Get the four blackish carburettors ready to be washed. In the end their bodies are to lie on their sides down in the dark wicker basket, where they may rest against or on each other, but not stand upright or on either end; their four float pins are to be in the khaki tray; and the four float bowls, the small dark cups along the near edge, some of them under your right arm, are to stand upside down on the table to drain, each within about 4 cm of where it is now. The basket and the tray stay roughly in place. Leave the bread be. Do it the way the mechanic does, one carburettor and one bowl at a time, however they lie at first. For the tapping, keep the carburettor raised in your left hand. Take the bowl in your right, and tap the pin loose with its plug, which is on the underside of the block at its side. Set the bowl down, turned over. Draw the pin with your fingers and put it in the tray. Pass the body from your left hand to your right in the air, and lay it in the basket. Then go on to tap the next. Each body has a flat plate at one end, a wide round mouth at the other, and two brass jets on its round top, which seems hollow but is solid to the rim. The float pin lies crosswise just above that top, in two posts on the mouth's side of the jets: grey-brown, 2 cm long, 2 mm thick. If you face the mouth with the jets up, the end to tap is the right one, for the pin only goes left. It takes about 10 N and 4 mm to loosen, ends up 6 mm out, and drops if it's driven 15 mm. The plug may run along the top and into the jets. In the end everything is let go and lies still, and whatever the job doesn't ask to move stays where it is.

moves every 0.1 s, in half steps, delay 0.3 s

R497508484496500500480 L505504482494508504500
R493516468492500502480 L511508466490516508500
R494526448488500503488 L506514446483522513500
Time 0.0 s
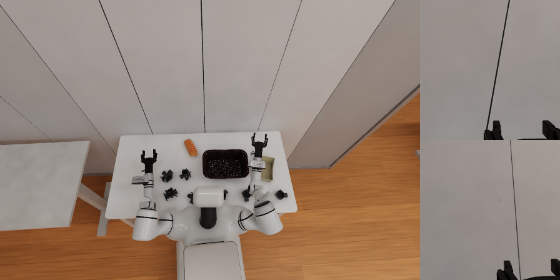C559 R581794437514465593599497484062e570782325 L409811420493481598598483504062e424787304

R493530440486500503500 L511518436479526517500
R493532436486500503500 L509518430481528519500e413452436
R491532436486500503500 L511518432481530517500e410440454
R489532435484500503500e519494427 L505514434481530517500
R489532437484500503500e521490433 L509514434481530519500
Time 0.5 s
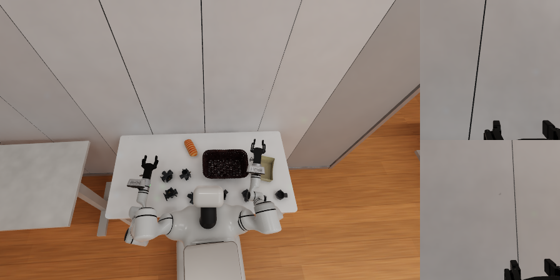C559 R578799427514474596599497485043e574785309 L414814409513493599599491487062e414783291

R493530438486498505500 L515516433483532517500
R493530436486500503500 L515516433483532517500e436432503
R491530436484500501500 L515516433483532517500e439430513
R489530437484500503500 L511510436485534515500
R491530436486500503500 L515512437485534515500
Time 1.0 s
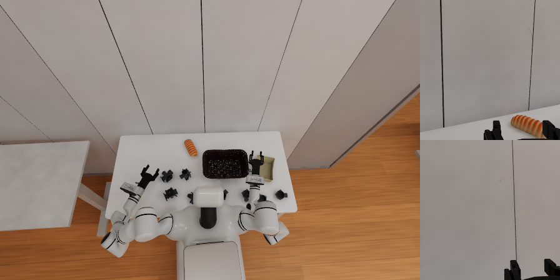C559 R574807409514488598599498486043e578783289 L419820390542515589590501457062e395767284

R489532435486500503500e508478452 L515516437485534515500
R489532437484500501500e510476456 L517514435487536513500e470450539
R491528438486500503500 L515514437487536513500e472452545
R491530436486500503500 L511512440487534513500
R489530435486500501500 L513512439487536513500
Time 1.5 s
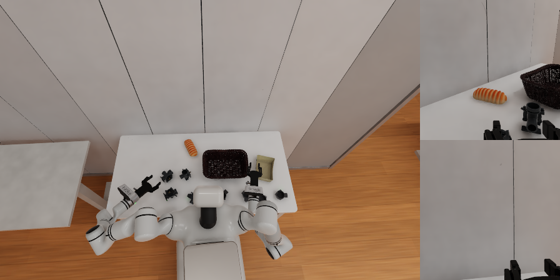C559 R571814395513501599599498487043e577779276 L423823374562531572575503434062e385754288

R489528437486500501500 L515520443487532511500
R489528437484500503500 L512524452492528510500
R489528435484500503500 L513542471494518506500e508516546
R489530435484500501500 L512554491498510502500e518538547
R489530435486500501500 L514550503
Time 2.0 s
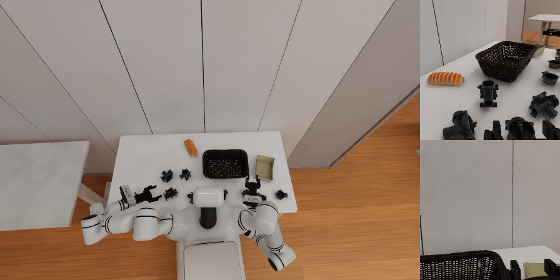C559 R567822379513514598599499488043e577773265 L428828358577545546551501414062e381747297

R489528437486500503500 L514546507
R489530435484498501500 L510526504
R489528435486498501500 L508508500
R487530435486500501500 Le499492516
R489532435484500501500 Le499490520
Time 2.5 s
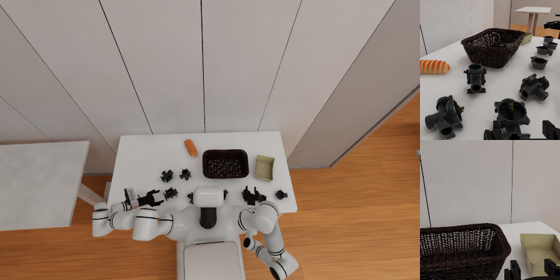C559 R564829363512527596599500488043e576766257 L430839356579547540545500411062e385755305

R489534441486500501500 L498498504
R490534450488500501500 L498498502
R493522470492500502500
R499524488
R500532494 Le499492516
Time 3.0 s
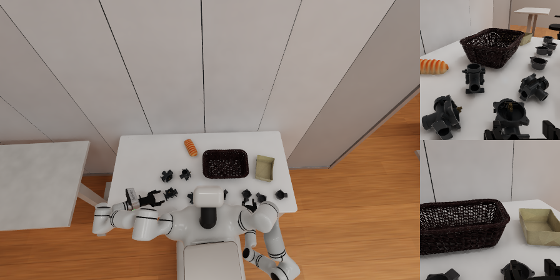C559 R561837347510539592599500489043e575761252 L430840355579547540545500411062e386756307

R498530498498500500500 Le499492518
R498520500 L500498504
R500518502
R500516504
R500514506
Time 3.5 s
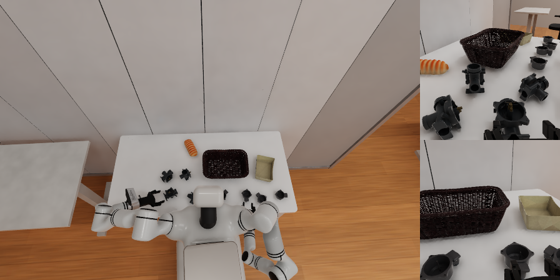C559 R560844344510542590599500489043e574763253 L430840356579546540545500411062e386755309

R500514504
R502514504
R502512504
R500506504
hold
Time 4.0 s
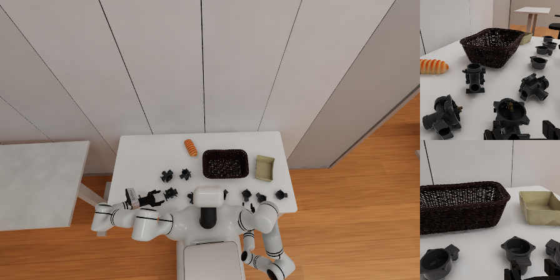C559 R560848345510542590599500488043e573766256 L430840355579547540545500411062e386755309

hold
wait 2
R502504508 L512508507
R501510516 L521514513
R501514522498498500500 L535522518
R499514522 L537522520
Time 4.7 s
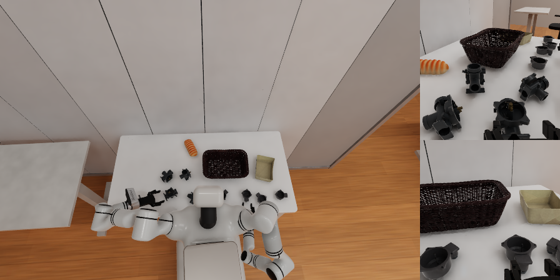C559 R560849345510542590599500488043e572768257 L430840356579547540545500411062e386755310

R499508518 L531516517
R497508514500498500500 L525512515
R501512514 L521514513
R499510514 L522512511
R500508510 L516510509
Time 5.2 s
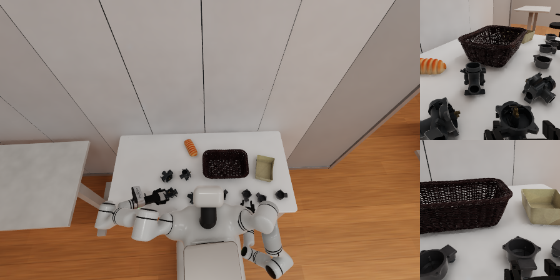C559 R561852350510542590599500489043e573770260 L437845360579547540545500411062e388758312

R500506506e509506512 L512506509
R500506508e511506513 L514506507
R499506512 L514508507
R499508512 L516508507
R500506508 L512508507
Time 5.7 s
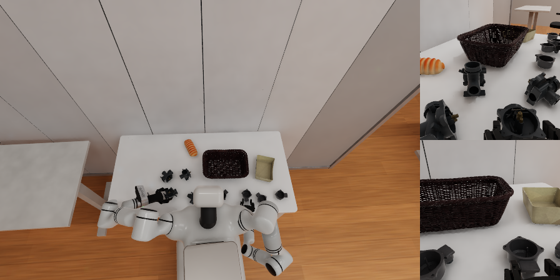C559 R561854353510543590599500489043e574772262 L440847362579547540545500411062e390760313

R498502502500498502460 L506504504500500500460
R500502500500498502460 L502502502500500500460
R498502498500498500472 L500502502500500500460
R498502498500500500481 L500502502500500500460
R498502498500500500481 L502502500500500500460
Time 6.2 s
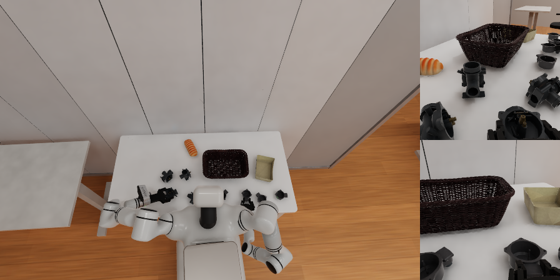C559 R561855355509542590599501490024e574773264 L443848363579547540545500411054e391761314

R498502498498500500481
hold
hold
hold
hold
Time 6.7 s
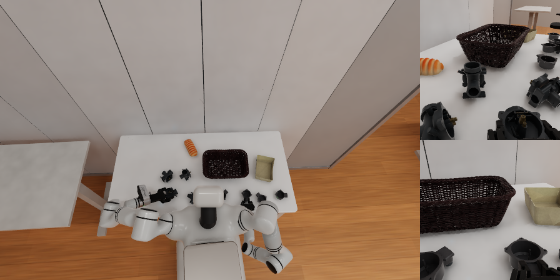C559 R561855355509542590600500490020e575773264 L443848363579546540545500411054e391761314

R500472500500494500490 L500478498
R500442502500490500490 L500456500
R497416512500486500490 L496428504
R491410516500484500490 L498416510
R477424527502484500490 L507426514502496500490
R465446532500484500490 L517442519502494500490
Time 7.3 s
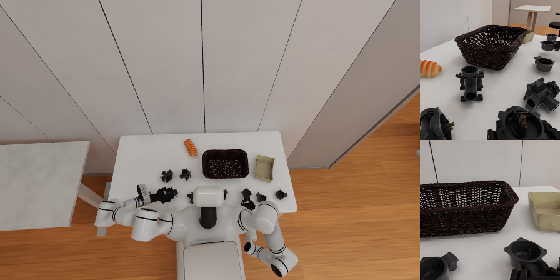C559 R560848355504544590600500496020e579768260 L443844362579547539545500411054e388755313

R454458540502484502490 L531460523500492498490
R454462542502486502490 L539474530500488498490
R450464544502484502490 L543480530500488498490
R450460546504486502490 L543482528500488498490
R450462546502486502490 L543482530500488498490
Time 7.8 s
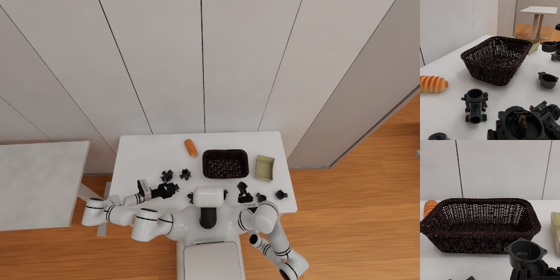C559 R552834362490545589599500511020e583761256 L448831366576548543549500413054e382741312

R450462546502486504490 L547480528500488498490
R452462544504486504490 L549482528500488496490
R450462544504486502490 L549482526500488496490
R452462546504486502490e409534518 L547482526500490496490
R454462546502486502490 L549482526500488494490
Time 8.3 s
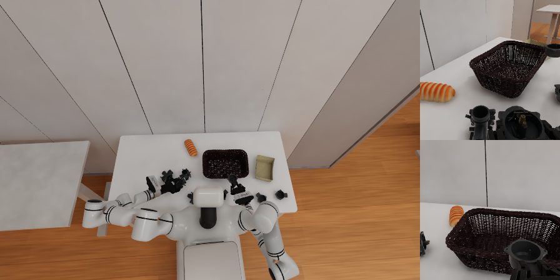C559 R538827372476545586596500527020e572765255 L458829373571549551558501418054e382742310

R452462546504486500490 L549482528500488496490
R450458548506486500490e498536544 L551482524498488494490
R450460546506484500490e524538549 L551482526500488494490
R450458546508480496490 L549484524500488496490
R448460546506482498490 L551480524500488494490
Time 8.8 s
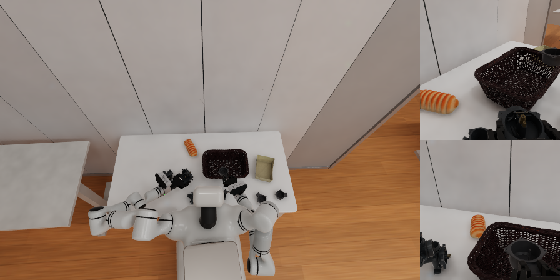C559 R525820382464544582592503539020e554774261 L469826380565549558566502424054e384753304

R446456548508484500490 L551480526502488494490
R446456546508482500490 L551480528502488494490
R446462544506482500490e533528578 L551478528502488494490
R446462544508482500490 L551478528502488496490
R446462542508482500490 L551478528502488496490
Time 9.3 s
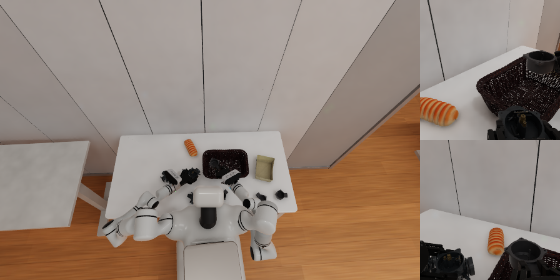C559 R513812392452542577585502552020e560783276 L480825387559549564573501432054e397771295

R446464540506484502490 L545478526502490494490e564536501
R446466534506484502490e538504582 L535478522502494494490e548524502
R465476520504490500490e547496562 L521484513
R473488511506494496490 L512488507
R468496505504496500490 L502494504
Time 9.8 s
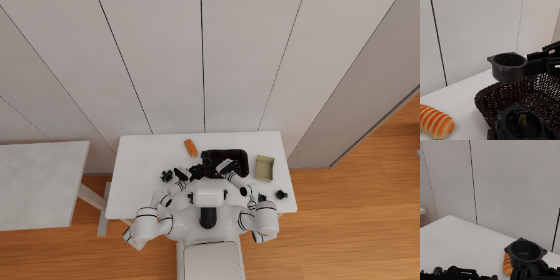C559 R500805402440539570577502564020e565787294 L491822393553548570579501439054e414784292

R466496502504496502490e511498521 L502494504
R478494503e525494523 L502492504
R486496501506496498490 L502490504
R486498499 L502492504
R484498497 L502494502
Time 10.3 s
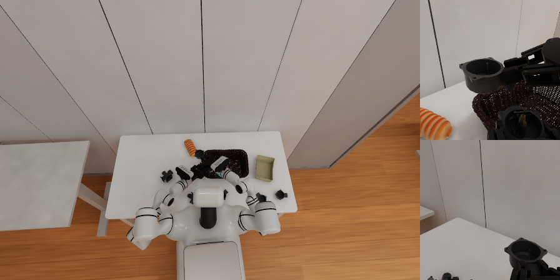C559 R492805403437539568574502567020e570787302 L492822394553548570579500439054e418785292

R486498497 L502496500
R488500497e516496511
R488498497e521494515
R492494500
R496490502
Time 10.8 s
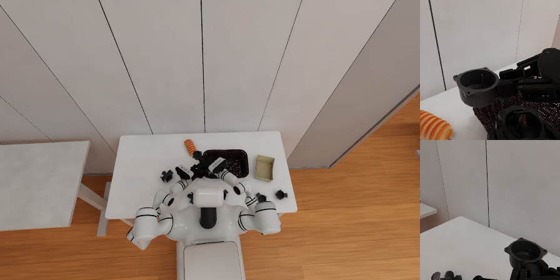C559 R489807402437539567573502568020e571787303 L493821394553547570580500439054e418785292

R498490504
R498490504
R496490504
R496490504
R498492502
R498494502
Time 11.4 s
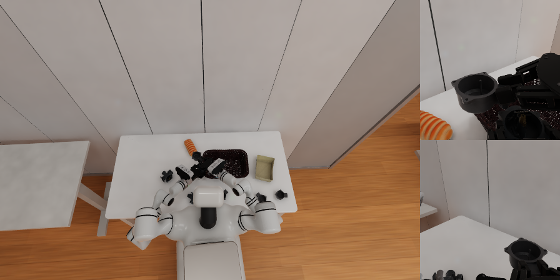C559 R488807402437538567573501568020e573786305 L493820394553547570580500439054e418785292

R498496500
hold
hold
hold
hold
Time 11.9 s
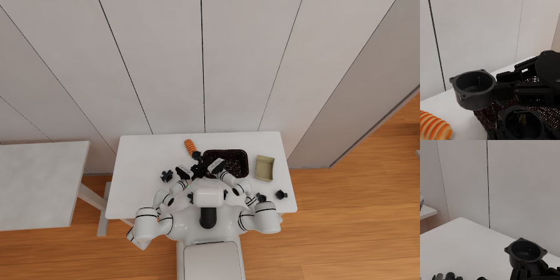C559 R488806402437538568573500568020e573786305 L493821394554547570580500439054e418785292

hold
R502514496500504500490
R500530492502508502490
R502532492500506500490
R504524496
R512510493e528494501
R523508483e540490496
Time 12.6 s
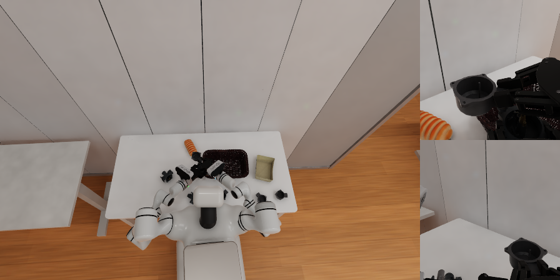C559 R488809401438536570575500566020e572787301 L493821394554547570580500439054e418785292

R529504481
R529506481 L494500504
R521510487 L492502506
R510512494 L490504508
R498512502 L486504509
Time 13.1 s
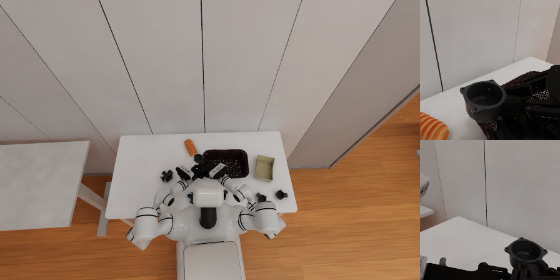C559 R491810398438536570575500566020e576785299 L494820393555547570579499439054e418785292

R490510508 L486504509
R485500515 L488504507
R483492517e497502534 L494502504
R487476517e504498538
R491468516 L504500496
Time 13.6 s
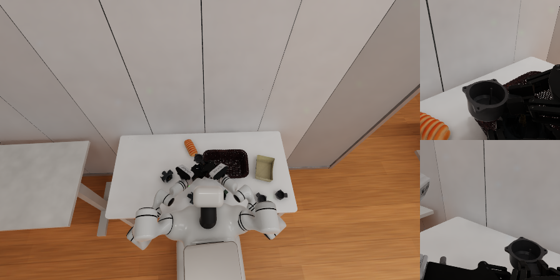C559 R491810398439536570575500566020e576785299 L493820394554547570579500439054e418785292

R497476512 L504500496
R498492504 L504500498
hold
hold
hold
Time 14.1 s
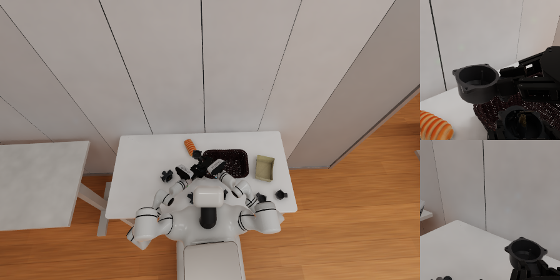C559 R489805402439536570575500566020e575786305 L492821394553547570580500440054e418785292

hold
R513490487494508508490
R525478471487514515490
R536474462481518521490
R542474458479520523490e509494442
R548492460479522525490e519486439
R554512466481520523490
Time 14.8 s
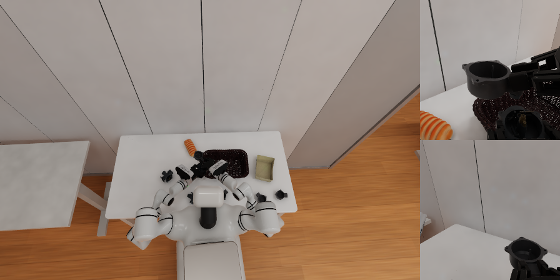C559 R492802398441536572579510560020e575786299 L493820394553547570580500439054e418785292

R559528469481520523490
R557530468481520523490
R559536469481522525490
R557534468483522525490
R559538469481522525490
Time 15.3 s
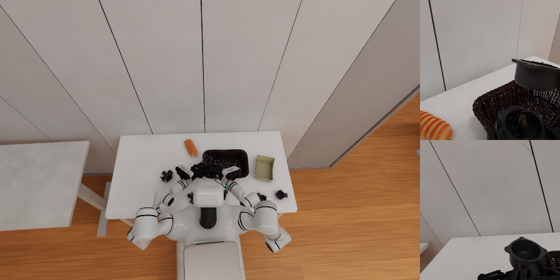C559 R506803388446537576583541539020e579781281 L493820394553547570580500439054e418785292

R559536469481520525490
R560536467483520525490
R560538467483520525490
R560540467481520525490
R560538467483520525490
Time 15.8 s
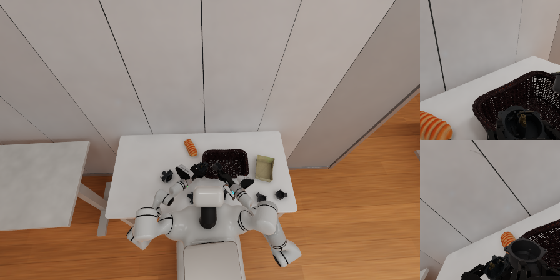C559 R519809382452536580576563518020e584772269 L493820394553547570580500439054e418785292

R558540467485522525490
R557542468485522525490
R557540468485520527490
R557540468485520527490
R555540470487518525490
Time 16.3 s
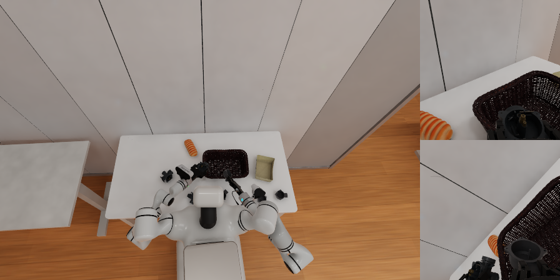C559 R533818374458536583558581494020e592763264 L493820394553547570580500439054e418785292

R553538470489518526490
R555538470489520526490
R555538470489520526490
R555538470489518526490
R555536472491518528490
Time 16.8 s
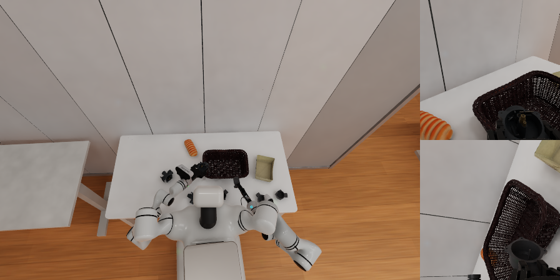C559 R547827366464536586530592474020e599758267 L493820394553547570580500439054e418785292

R549534476491516524490
R543530478493514520490
R525516487484524551490
R508506494472536581490
R500498500470536589490
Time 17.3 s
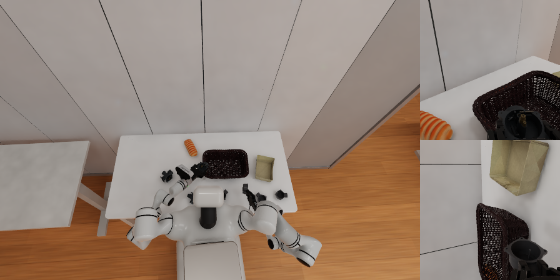C559 R560836360470536588500593462020e602758271 L493820394553547570580500439054e418785292

R500498502472536591490
R502498502472536589490
R502500500470536589490
R502518500481526557490
R500534502495514524490
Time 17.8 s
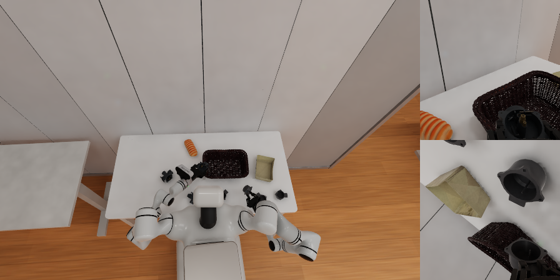C559 R562837358471536589425550456020e604759275 L493820394553547570580500439054e418785292

R500552498493514520490
R500556498493514522490e456546496
R498536500497508512490e466530489
R502532490494506504490
R505534486490504504490
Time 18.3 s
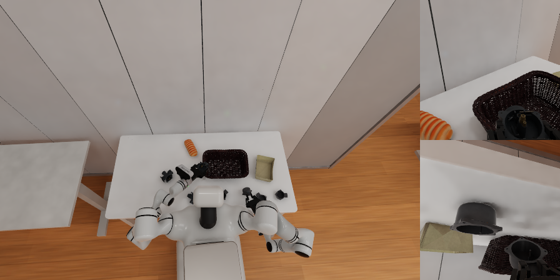C559 R562845359474536590405506470020e601764279 L493820394553547570580500439054e418785292

R505530486492504502490
R505526486492502500490
R505532482486500497490
R507536478484498495490e499494484
R507528482488500495490e495494484
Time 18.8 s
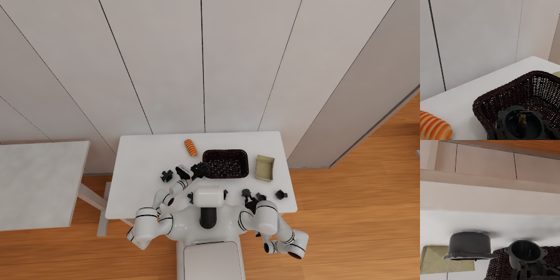C559 R562851358476537590403500474020e597769278 L493820394553547570580500439054e418785292

R507528480488500495490
R505528482486500497490
R505528484486500497490
R505522486490500498490
R505514488494500498490
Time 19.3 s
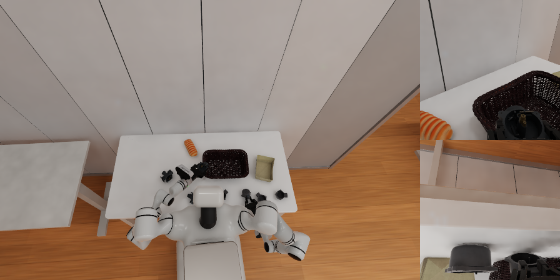C559 R563855356477545586403500474020e597768276 L493820394553547570580500439054e418785292

R505514486494500498490
R505512488494500498490
R505512488
R505512488
R504510490
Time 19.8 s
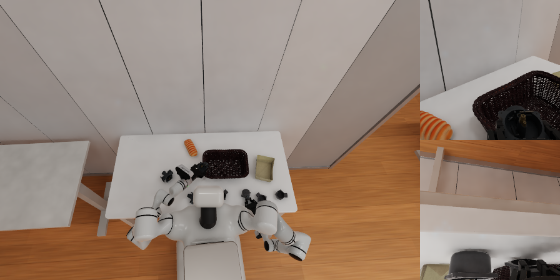C559 R563857356477548585403500474020e597767276 L493820394553547570580500439054e418785292

R502508492
R502504496
hold
hold
hold
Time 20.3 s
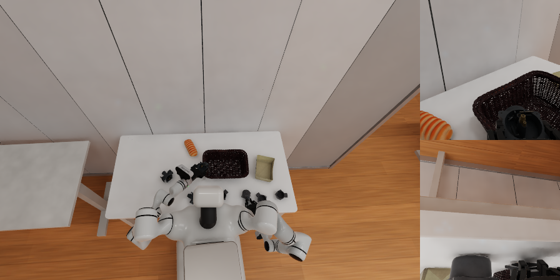C559 R563858354477550584403500474020e597767275 L493820394553547570580500439054e418785292

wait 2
R500500500500500500519
R500500500500500500519
R500496502502500500515
R498494504
R498496504
R498498504
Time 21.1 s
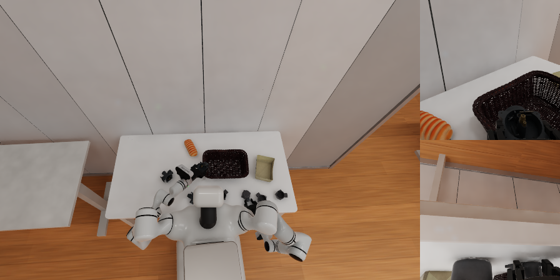C559 R564859353478551583403500474036e597767275 L493820394553547570580500439054e418785292

hold
R500476490502492492500
R505456478503484482500
R509444478501482476500
R507434486501480474500
R504454492501488484500
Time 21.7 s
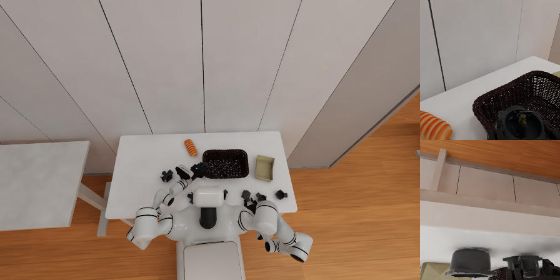C559 R563856353476550583405505470037e599764274 L493820394553547570580500439054e418785292

R496458498501486484500
R484444505503478476500
R475442517505480476500
R469458517501482480500
R480478509512466454500
